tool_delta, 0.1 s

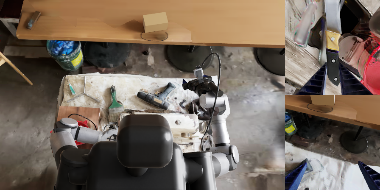R 306 1259 558, -22 61 76, 96 -3 29, 103. L -83 1409 195, -2 98 18, 77 -10 63, 25. Camera 1427, 1 94 33, 100 -1 0

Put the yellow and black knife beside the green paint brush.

L499499499500500498475
